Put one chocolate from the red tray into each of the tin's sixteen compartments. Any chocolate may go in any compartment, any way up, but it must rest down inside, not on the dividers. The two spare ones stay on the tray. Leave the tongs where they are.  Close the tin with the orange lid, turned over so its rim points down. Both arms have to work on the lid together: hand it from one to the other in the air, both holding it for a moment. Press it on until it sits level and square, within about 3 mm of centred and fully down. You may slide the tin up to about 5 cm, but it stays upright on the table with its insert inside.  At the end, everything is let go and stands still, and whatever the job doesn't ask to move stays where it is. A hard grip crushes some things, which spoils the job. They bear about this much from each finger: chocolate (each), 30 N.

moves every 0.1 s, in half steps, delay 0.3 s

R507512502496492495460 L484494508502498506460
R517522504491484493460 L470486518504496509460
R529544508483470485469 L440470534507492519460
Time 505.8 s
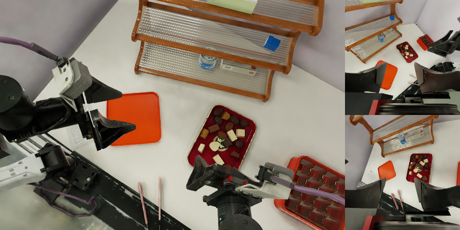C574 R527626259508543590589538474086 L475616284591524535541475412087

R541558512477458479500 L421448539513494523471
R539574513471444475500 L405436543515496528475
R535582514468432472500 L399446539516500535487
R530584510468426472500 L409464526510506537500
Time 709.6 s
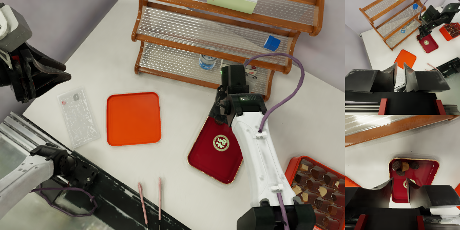C574 R543680300515594531589501454036 L447603299575545549555499416020

R501496502
R501496502
R501496502
R501496502
R501496502
R501496502
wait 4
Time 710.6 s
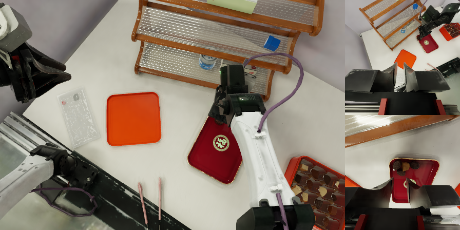C574 R543680301515594532589501454036 L447603299575545549555499416020

R501506508504500500508
R501514515507500502508
R502524512507500502506
R503534503503500501500
R503542492
R501544487
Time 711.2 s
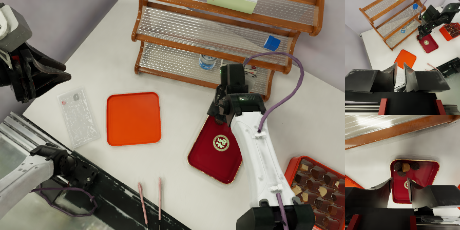C574 R543679302515593534589502454043 L447603299575545549555499416020

R501542487
R501542487494498500500
R501540487494498500500
R501538487494498500500
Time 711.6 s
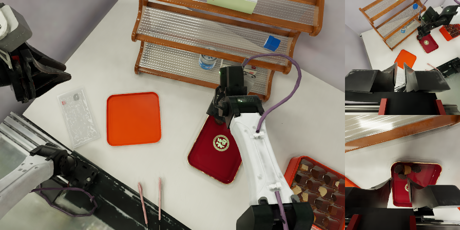C574 R543682303515592536589503454044 L447603299575545549555499416020

R501540485492498501500
R501542480491498499500
R501538480492498501500
R501534480492498501500
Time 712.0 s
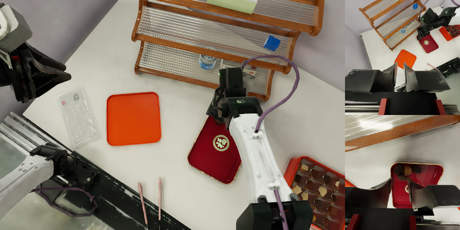C574 R543683303515592536589503454044 L447603299575545549555499416020

R502530482494498500500
R501528485494498500500
R501528485494498500500
R501526485494498500500
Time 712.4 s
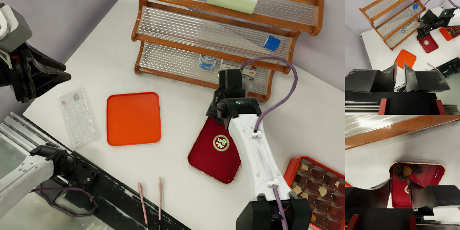C574 R543685302515592535589503454044 L447603299575545549555499416020

R501522487494500500500
R501516491
R501510497
R499504498
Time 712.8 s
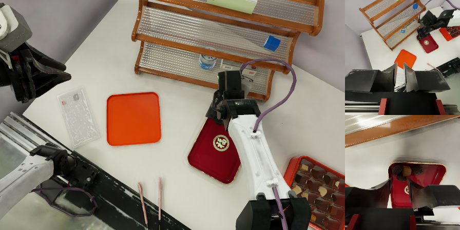C574 R543687301515593534589502454044 L447603299575545549555499416020

hold
hold
hold
R500500500500500500494
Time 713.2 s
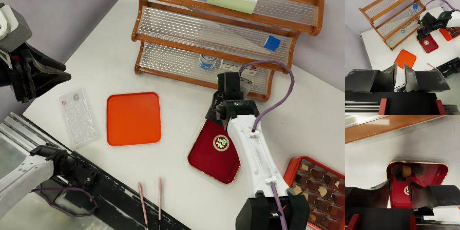C574 R543688301515593532589501454044 L447603299575545549555499416020

R500500500500500500494
R500500500500500500488
R500500500500498500488
R500500500500500500488
R500500500500500500488
R500500500500500500494
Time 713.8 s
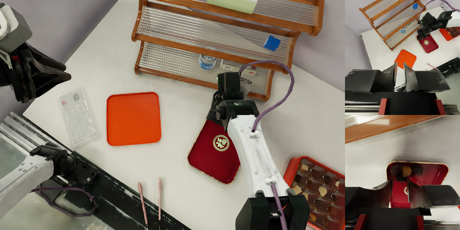C574 R543688301515593532589501454034 L447603299575545549555499416020

R500500500500500500494
R500476500500500500494
R500450500500500500504
R515412483
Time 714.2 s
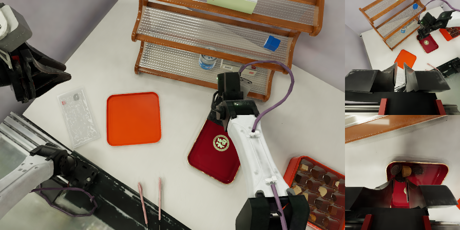C574 R543688301515593532589501454030 L447603299575545549555499416020

R528372468
R562370433504502500500
R589370403509504501500
R608390379509504501500
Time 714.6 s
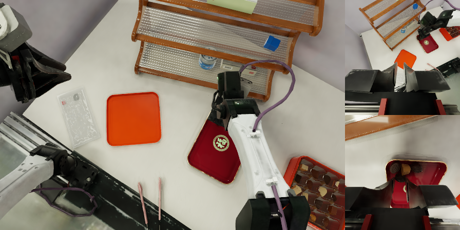C574 R544687299515594530589500455030 L447603299575545549555499416020

R612420367506502500500
R606444375
R601456378506496498500
R600458382508496499500
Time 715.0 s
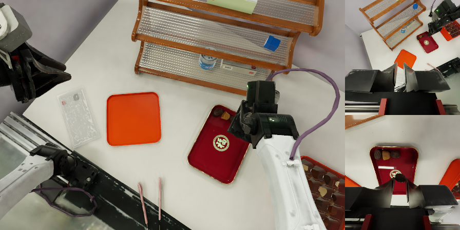C574 R557672284516594530587501451030 L447603299575545549555499416020

R603456383510494498500
R605460382510494498500
R602466381507492497500
R600476380506490498500
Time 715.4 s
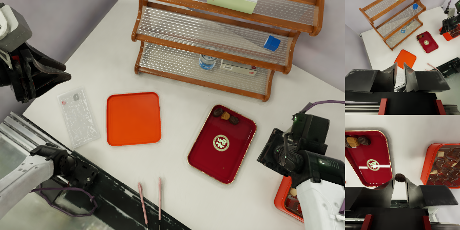C574 R574668262516595528585501448030 L447603299575545549555499416020

R596482375504488499500
R578502391504488499500
R561520408504486499500
R529532448504484499500
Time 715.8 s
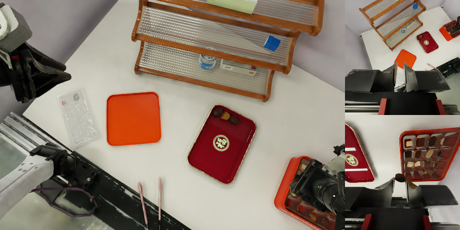C574 R593664242518594529583502444030 L447603299575545549555499416020

R513534484506484498500
R505516509509486495500
R506504517509490495500
R506496515507492497500
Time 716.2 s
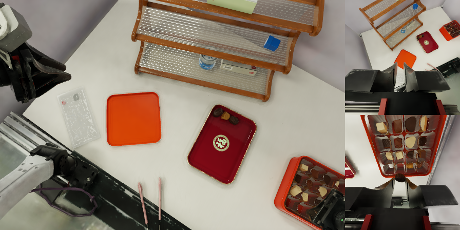C574 R603669226516595527583502444030 L447603299575545549555499416020

R503492514507494497500
R501492513506496500500
R500494511506498500500
R499494509
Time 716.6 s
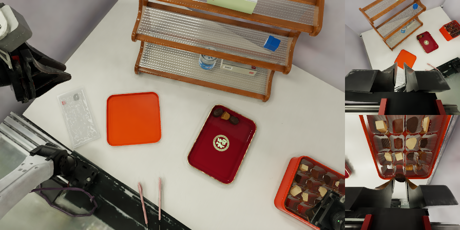C574 R603672226516594529585502448030 L447603299575545549555499416020

R500494506
R500494504
R501494502
R501496502
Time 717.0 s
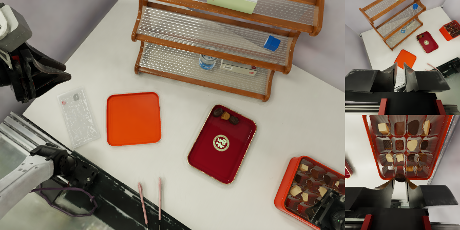C574 R603671227516594531586503449030 L447603299575545549555499416020

R503496501
R503496501
R502496499
R502496499
R501496502
R501496502
R500496500
R502496499
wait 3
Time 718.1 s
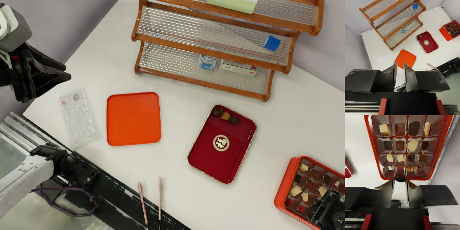C574 R603671228516593532586503449030 L447603299575545549555499416020

hold
R507508506501500497500
R513514510502500495500
R510524509
R503534503
R494542496
R489544494495500504500
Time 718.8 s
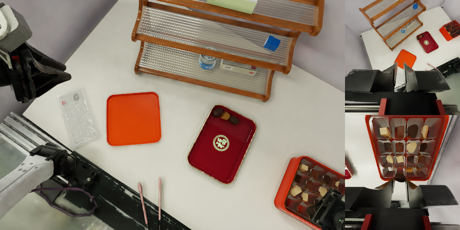C574 R604671229518592534586502449030 L447603299575545549555499416020

R492538495495500504500
R492536495493500505500
R491534493494500507500
R488536492492500507500
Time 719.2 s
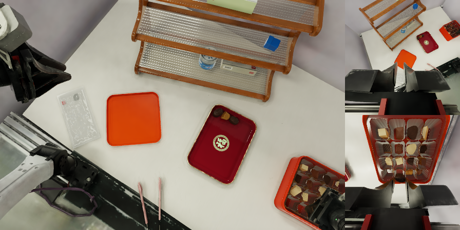C574 R604674229519592535586501449030 L447603299575545549555499416020

R486532491492500507500
R488530492494500507500
R488526492494500507500
R489526494494500507500
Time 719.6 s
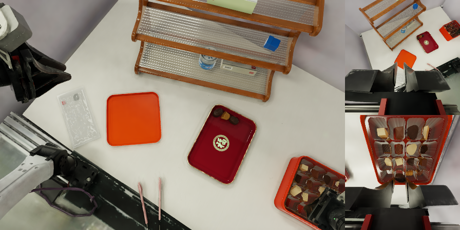C574 R605675229519592534586501449030 L447603299575545549555499416020

R489524494494500507500
R489524494494500507500
R489522494493500505500
R492514495
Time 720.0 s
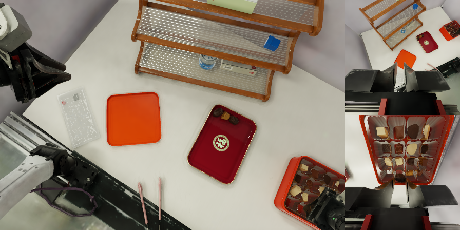C574 R604675229519592534586502449030 L447603299575545549555499416020

R497506497
hold
hold
hold
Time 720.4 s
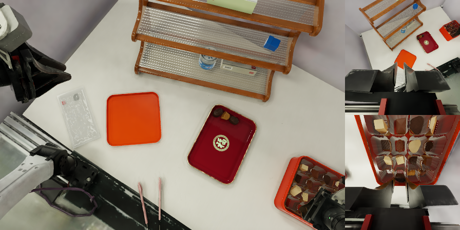C574 R603678228516593532586503449030 L447603299575545549555499416020

hold
hold
hold
R498498501501502502514
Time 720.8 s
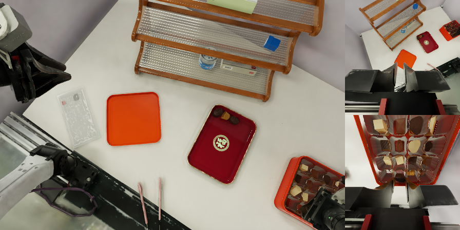C574 R603678228516593532586502449030 L447603299575545549555499416020

R498498501501502502506
R501486502
R500476500500500500495
R499452503
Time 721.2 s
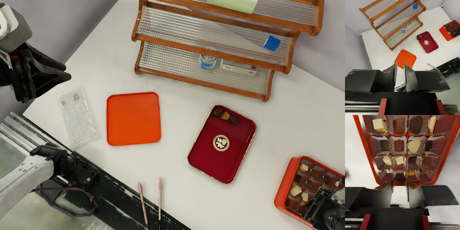C574 R603678228517594531586502449036 L447603299575545549555499416020

R498428507
R479412545503484497500
R456408575505468496500
R423434605504450499500
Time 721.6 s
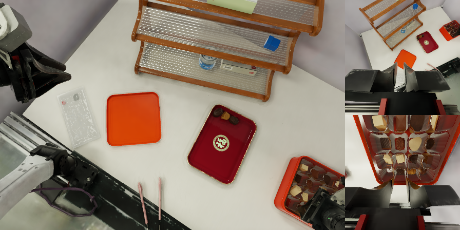C574 R602678227515594530586503449036 L447603299575545549555499416020

R404458618501438502500
R401478622499434503500
R403490627499430503500
R406492628501428502500
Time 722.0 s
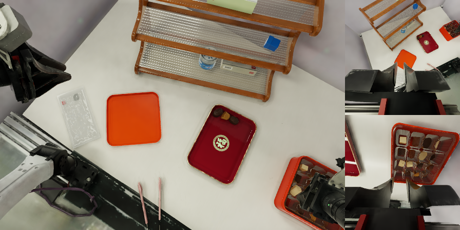C574 R595667240512593534593501464036 L447603299575545549555499416020

R406488633503426501500
R406486633503424501500
R404488634503422503500
R402492630503420503500
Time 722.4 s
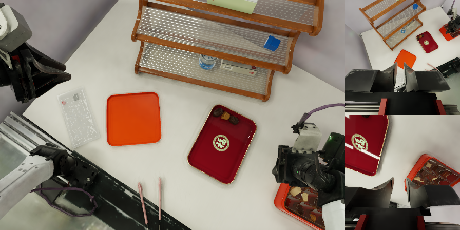C574 R580668260499594534600502498036 L447603299575545549555499416020

R401494626501420504500
R399498622501420504500
R398500619500418504500
R413520591498432505500
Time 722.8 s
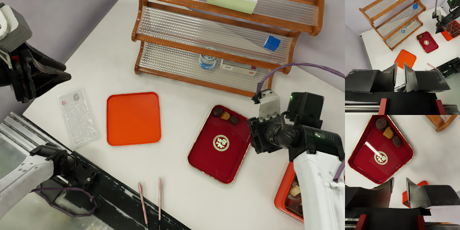C574 R565669282487594532594501534036 L447603299575545549555499416020

R429540566496446506500
R457550521493466505500
R480546503495480504500
R492520497500488504500
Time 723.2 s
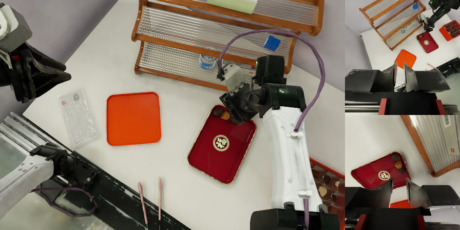C574 R550672304477593528576500565036 L447603299575545549555499416020

R496506500502492506500
R494496502502492506500
R495492504504494505500
R494492502502494506500
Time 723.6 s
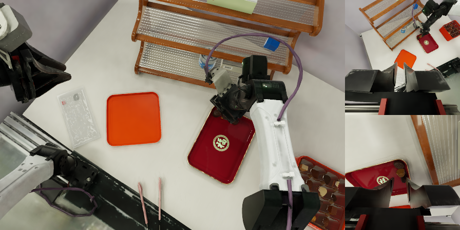C574 R547680305475594521570503571036 L447603299575545549555499416020

R494492502502494506500
R496492501502494506500
R498492501
R500492500
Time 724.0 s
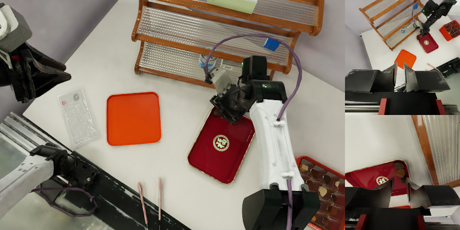C574 R547680305474594521570503572036 L447603299575545549555499416020

R500494500
R502494499
R503494501
R503494501
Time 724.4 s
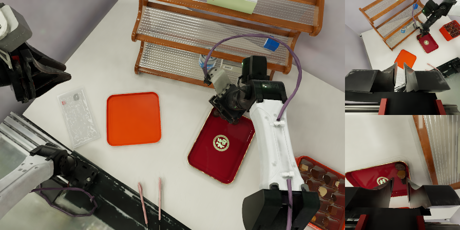C574 R546680305471593521567504574036 L447603299575545549555499416020

R503494501
hold
hold
hold
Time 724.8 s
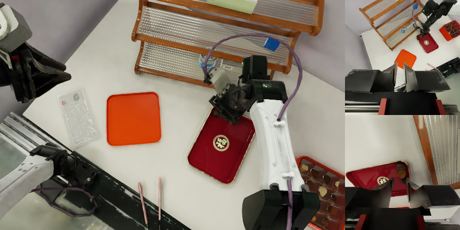C574 R546679305471593521567504574036 L447603299575545549555499416020

R502508506504498499500
R502516512506492498500
R504524509506490498500
R504534505504490499500
R503542501500494500500
R503544497
R503542497
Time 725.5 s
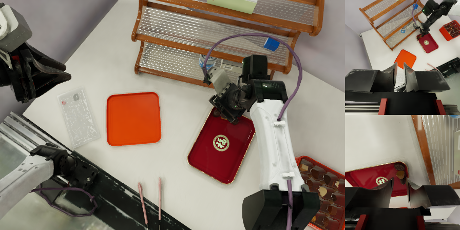C574 R546679306471593523565502576036 L447603299575545549555499416020

R502544495
R502544493
R502540495496500501500
R502534495
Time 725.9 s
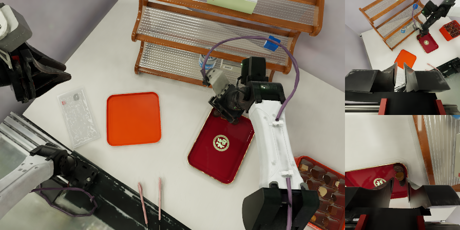C574 R546682307471593523564501577036 L447603299575545549555499416020

R503534492494500502500
R503534490494500500500
R502534489494500500500
R503532490494500500500
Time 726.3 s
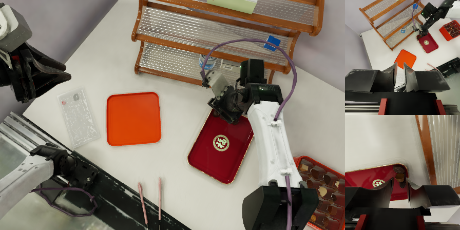C574 R546684307471593523564501577036 L447603299575545549555499416020

R503532490494500500500
R503532490
R503532490
R503530490
R503520492
R504508499
R503498503
R501494504
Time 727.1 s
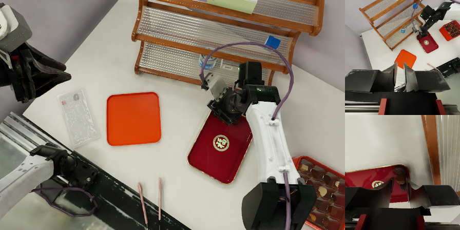C574 R546688305470593520563504577036 L447603299575545549555499416020

R499494503
R499494503
R498494501
R498496501
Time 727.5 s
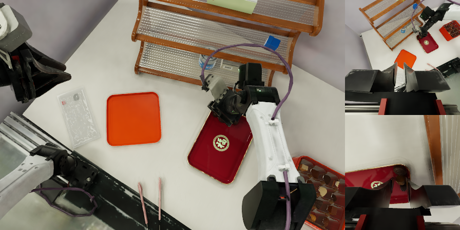C574 R546689305471594520564504577036 L447603299575545549555499416020

R498496501
R498496501
R498496501
R498496501
R498496501500500500494
R498496501500500500494
R500496500500500500488
R500496500500500500488
R500496500500500500488
R498496501500500500488
R498496501500500500494
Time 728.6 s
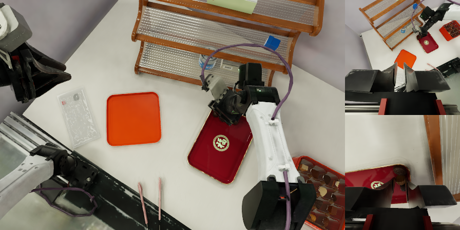C574 R546689305471594520564504577028 L447603299575545549555499416020

R498496501500500500494
R500470500500500500494
R501446502500500500504
R511410489503518501500
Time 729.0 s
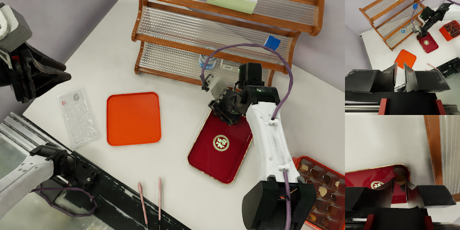C574 R546689305471594520564504577028 L447603299575545549555499416020

R521390471500534500500
R546404424498556501500
R572412393497572499500
R596434371499582498500
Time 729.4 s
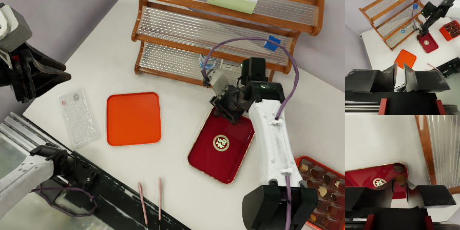C574 R546682306471593521565503576028 L447603299575545549555499416020

R607446384504588494500
R606464392506588493500
R602474392506588493500
R599480391504586494500
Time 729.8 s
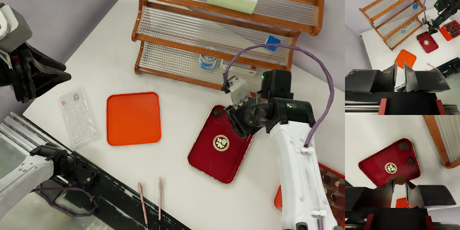C574 R555669288476594525584507554028 L447603299575545549555499416020

R602482388504586494500
R604486385504586494500
R601492379503586492500
R598498376502584493500
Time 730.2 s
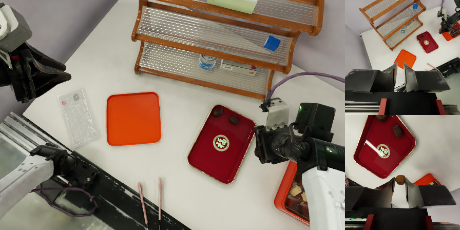C574 R569664269489594532598506517028 L447603299575545549555499416020

R597502375502584493500
R586520390500570494500
R577540404500556494500
R550556440498534494500
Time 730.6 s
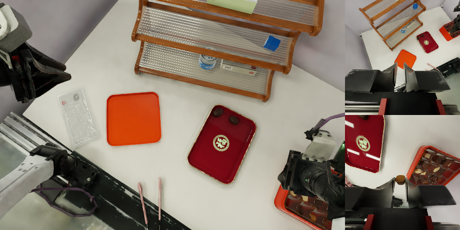C574 R583662250504594535597505476028 L447603299575545549555499416020

R531562469500518494500
R519542493502508493500
R516526502503506492500
R515512505503504492500
